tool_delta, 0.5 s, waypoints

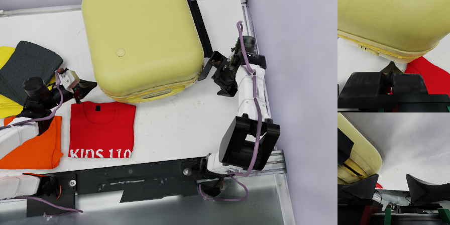R 160 796 269, -24 95 22, 81 32 -49, 88. L -281 779 265, 78 27 56, 59 -3 -81, 0. Camera 885, 0 98 20, 100 0 0

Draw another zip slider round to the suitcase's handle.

R482492496498509519501 L513503515501502502500
